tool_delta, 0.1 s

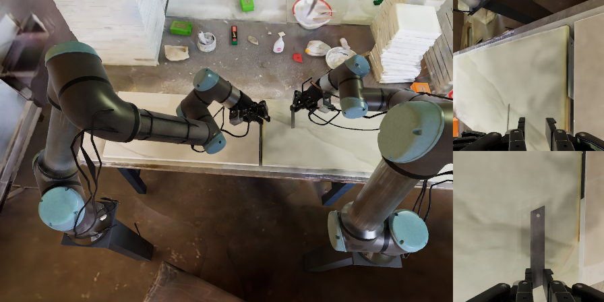R 280 1005 673, -46 88 8, -88 -47 4, 17. L 149 971 597, 70 71 -5, -71 70 5, 28. Camera 1064, 1 90 43, 100 -1 0

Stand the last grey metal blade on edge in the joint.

R544594523468504502483 L500500500500500500499
